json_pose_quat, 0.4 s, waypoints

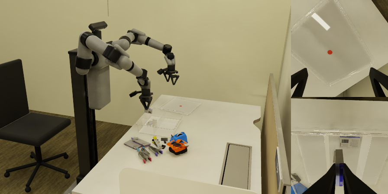R 314 27 126, 5 0 -100, -4 100 0, 10. L 362 413 196, 0 0 -100, -71 70 0, 89. Camera 943 -1638 850, -34 88 -34, 93 36 0
{"right": {"position": [0.314, 0.027, 0.126], "rotation": [0.025, -0.021, 0.999, -0.001], "gripper": 0.010}, "left": {"position": [0.362, 0.413, 0.196], "rotation": [0.002, -0.388, 0.922, -0.001], "gripper": 0.089}}

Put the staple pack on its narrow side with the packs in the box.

{"right": {"position": [0.314, 0.024, 0.112], "rotation": [0.025, -0.018, 0.999, -0.009], "gripper": 0.005}}
